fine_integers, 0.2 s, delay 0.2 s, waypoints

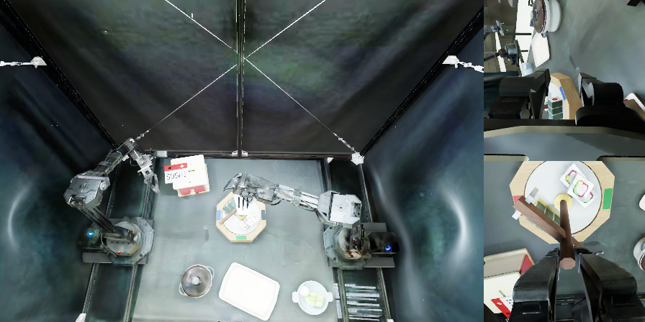R 116 -12 237, 0 1 -100, -100 2 0, 15. L 189 345 173, -70 -52 -49, 35 35 -87, 31. Camera -206 -10 1247, 44 0 -90, 2 -100 1
11593,-1215,23683,-21945,22416,49,1490,18937,34486,17336,-9823,-21391,12158,3137

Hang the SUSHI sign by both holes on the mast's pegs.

11382,-1287,23983,-21912,22386,120,0,24369,35115,14018,-7135,-19642,15730,3008
